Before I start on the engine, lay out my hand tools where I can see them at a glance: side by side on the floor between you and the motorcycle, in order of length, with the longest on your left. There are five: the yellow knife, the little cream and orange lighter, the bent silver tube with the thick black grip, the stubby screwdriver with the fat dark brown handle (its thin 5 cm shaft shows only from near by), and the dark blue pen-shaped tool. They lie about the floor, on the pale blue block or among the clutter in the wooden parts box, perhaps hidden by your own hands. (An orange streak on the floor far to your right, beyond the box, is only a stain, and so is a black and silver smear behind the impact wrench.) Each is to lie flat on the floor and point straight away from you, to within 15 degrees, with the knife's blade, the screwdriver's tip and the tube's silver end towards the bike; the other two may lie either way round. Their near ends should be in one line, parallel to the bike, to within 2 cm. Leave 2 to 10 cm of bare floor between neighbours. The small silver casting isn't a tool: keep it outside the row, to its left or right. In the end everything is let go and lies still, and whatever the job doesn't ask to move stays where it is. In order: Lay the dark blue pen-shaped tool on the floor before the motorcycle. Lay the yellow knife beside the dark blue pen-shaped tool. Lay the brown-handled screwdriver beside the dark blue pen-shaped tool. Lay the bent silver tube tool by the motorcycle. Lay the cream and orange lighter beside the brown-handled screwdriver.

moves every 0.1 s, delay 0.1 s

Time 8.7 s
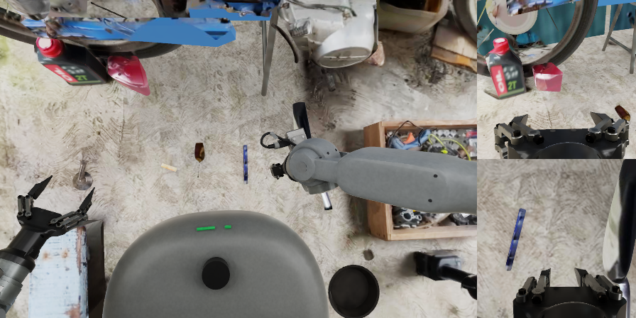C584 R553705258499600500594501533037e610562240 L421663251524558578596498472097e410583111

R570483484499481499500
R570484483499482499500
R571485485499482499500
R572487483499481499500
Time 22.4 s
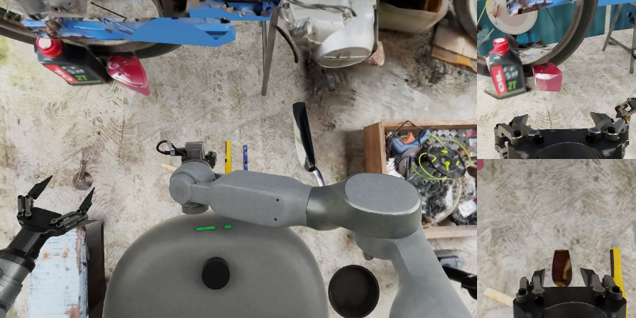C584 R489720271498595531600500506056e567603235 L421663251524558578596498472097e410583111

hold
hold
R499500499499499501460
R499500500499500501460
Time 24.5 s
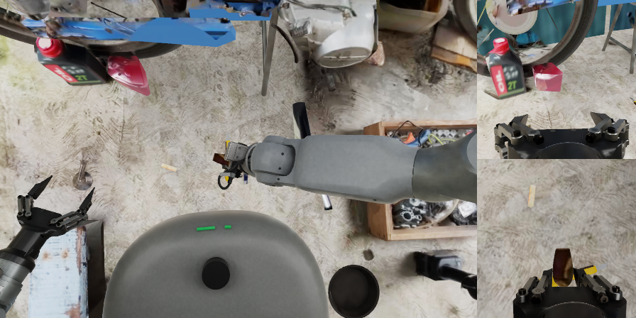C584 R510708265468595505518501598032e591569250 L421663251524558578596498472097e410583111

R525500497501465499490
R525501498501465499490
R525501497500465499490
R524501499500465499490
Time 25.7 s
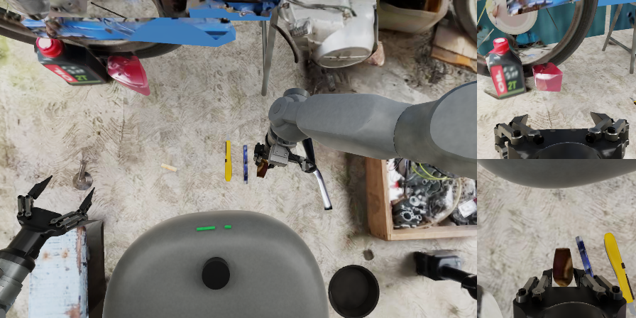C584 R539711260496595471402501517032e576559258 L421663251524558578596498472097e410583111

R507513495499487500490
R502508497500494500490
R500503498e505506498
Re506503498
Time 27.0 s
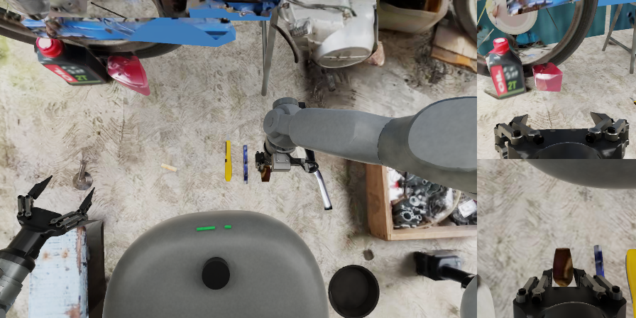C584 R541719256501595470400501500032e576567256 L421663251524558578596498472097e410583111

R500502501
hold
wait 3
R500500501500500500527
R500500501500500500527
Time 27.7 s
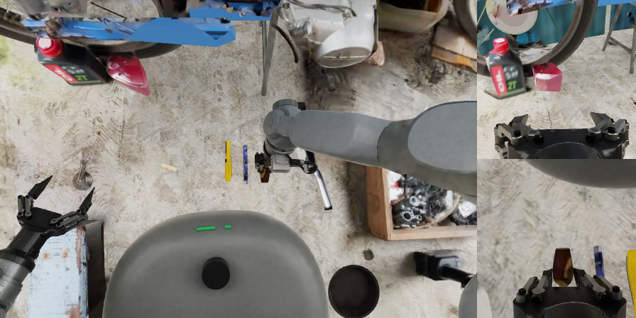C584 R541720256500595470400501501033e577568255 L421663251524558578596498472097e410583111

R500500500500500500523
R500500499500500500508
hold
hold
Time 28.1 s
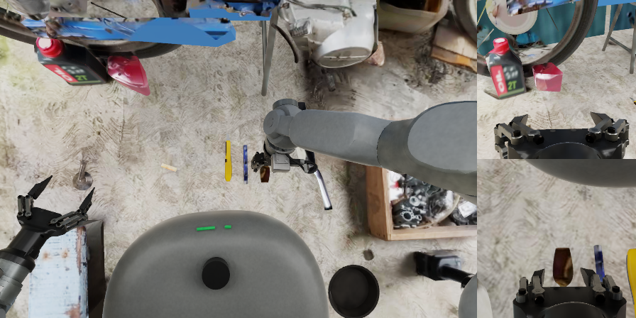C584 R541720256500595470400501501057e577567255 L421663251524558578596498472097e410583111

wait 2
R502489504
R504478508501499499500
R519468519504497497500
R531465522505494496500e525468502
R542470525506493495500e528471498
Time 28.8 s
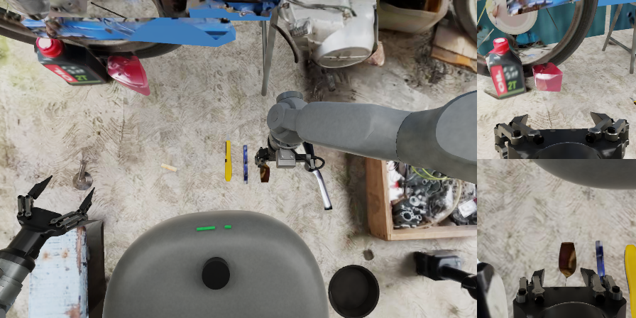C584 R546711262504596473400504497057e580560256 L421663251524558578596498472097e410583111

R543475527506494495500
R542478529507494495500
R541480530506494496500
R529486522504496497500
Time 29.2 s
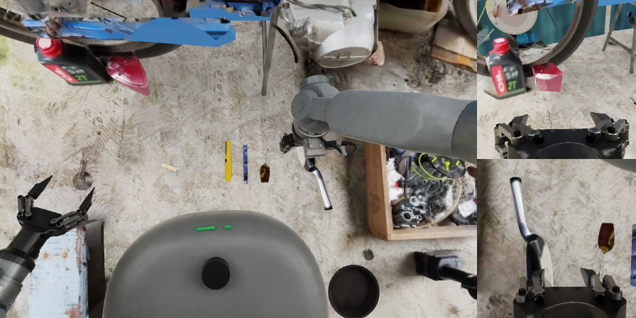C584 R563700273514598484401512488057e589550256 L421663251524558578596498472097e410583111

R520491515503498498500
R508496506
R504498501
hold
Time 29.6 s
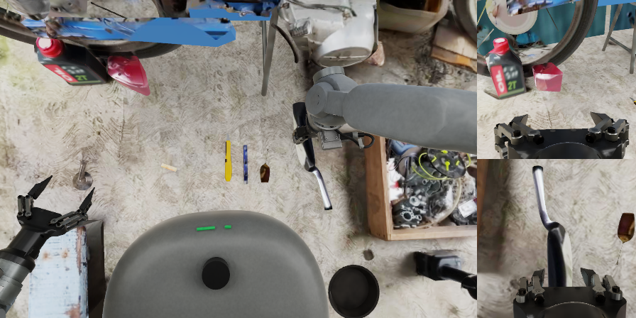C584 R570697278517598488402515485057e591546255 L421663251524558578596498472097e410583111

hold
hold
hold
R502509499500500500521
R503518497500500500521
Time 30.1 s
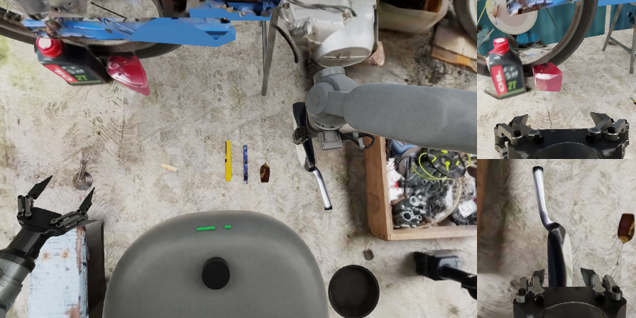C584 R570698278516598488402514486059e591547255 L421663251524558578596498472097e410583111

R506532493499500500515
R507540493499499500505
R508538494
R506531497
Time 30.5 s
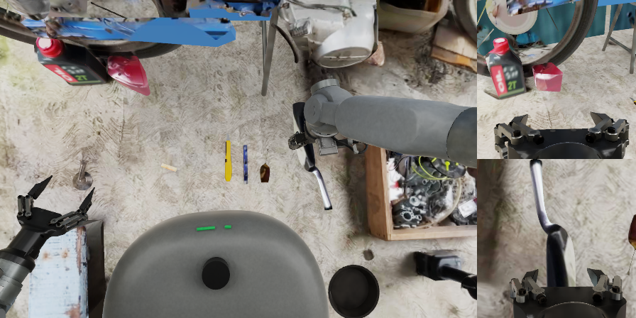C584 R573710275516598486402514485077e589556254 L421663251524558578596498472097e410583111

R503520501
R502513500
R500506501
R499503500
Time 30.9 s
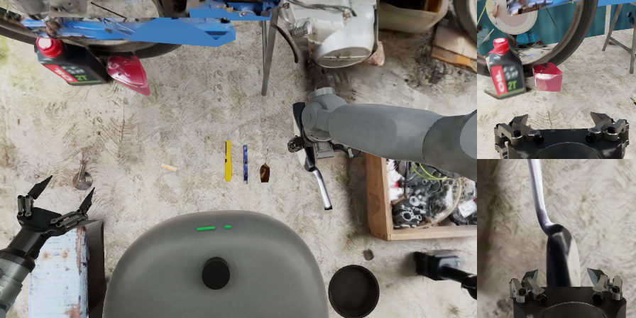C584 R574718274516598487402514485078e587562254 L421663251524558578596498472097e410583111

hold
hold
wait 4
R500500500500500500460
R500500500500501500460
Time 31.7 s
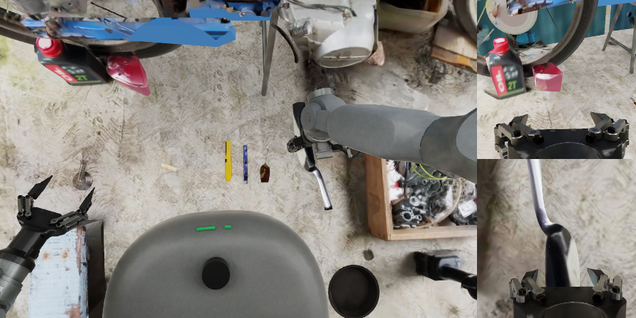C584 R574718274516598487402514485073e587563254 L421663251524558578596498472097e410583111

R500500500500501500460
R500500500500500500460
R500500500500500500460
R500500500500500500460
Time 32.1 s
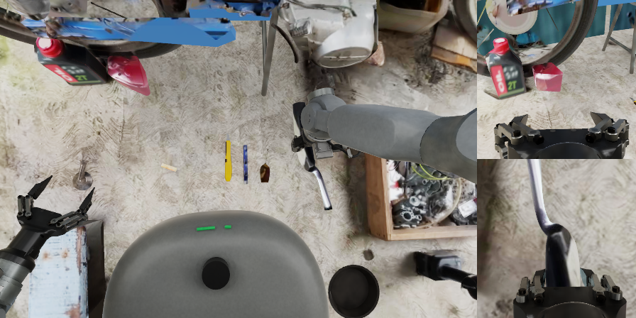C584 R574718275516598487402514485053e587563254 L421663251524558578596498472097e410583111

R501492500500505500490
R502484500500511500490
R505479501501519500490
R508478503501525500490
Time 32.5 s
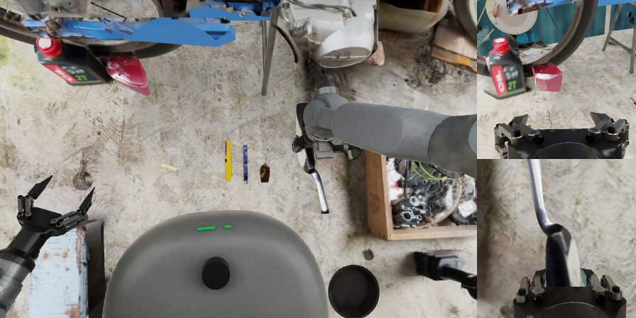C584 R574715273515598485401514496053e589561253 L421663251524558578596498472097e410583111

R508481499500527500490
R507482500500528500490
R505483500500528500490
R505484501501527500490
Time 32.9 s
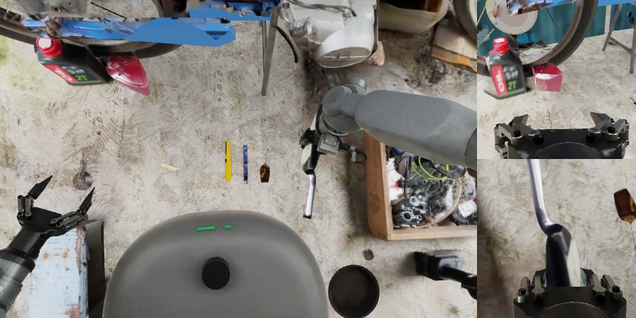C584 R577708272508598480407515535053e598557250 L421663251524558578596498472097e410583111

R504485500501527500490e528497484
R503485499500527500490e529498483
R500485499500528501490
R500485499500528501490
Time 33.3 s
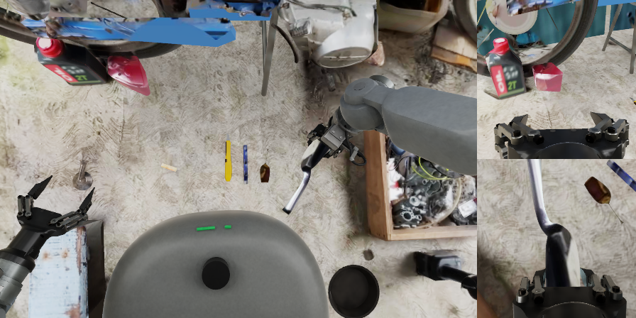C584 R578703271501598479428515568053e607555244 L421663251524558578596498472097e410583111

R499486499500527501490
R498486501501527501490
R496486500501527501490
R494486500500527501490
